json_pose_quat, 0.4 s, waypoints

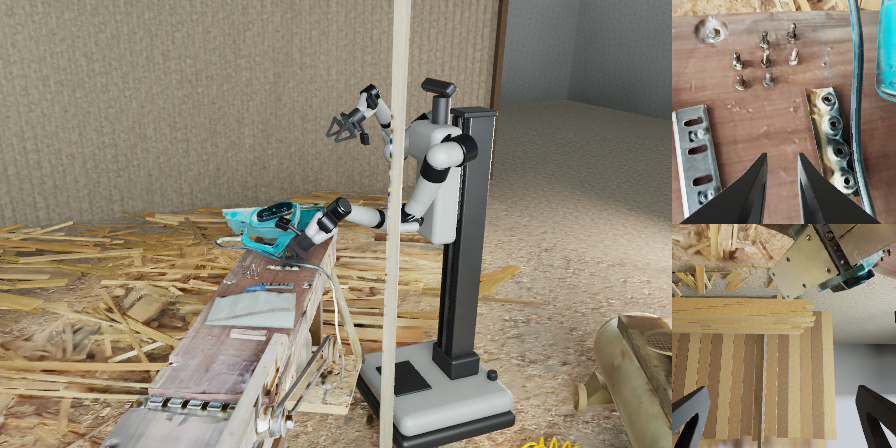R 282 -252 372, 80 0 -60, -1 100 -2, 89. L 559 82 67, 52 -51 -69, -60 -79 13, 20. Camera 982 1775 818, -31 -89 -34, -94 33 0
{"right": {"position": [0.282, -0.252, 0.372], "rotation": [0.445, -0.007, 0.895, -0.005], "gripper": 0.089}, "left": {"position": [0.559, 0.082, 0.067], "rotation": [0.181, 0.877, -0.271, 0.353], "gripper": 0.020}}

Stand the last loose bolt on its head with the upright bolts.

{"left": {"position": [0.524, 0.084, 0.066], "rotation": [0.161, 0.905, -0.236, 0.314]}}
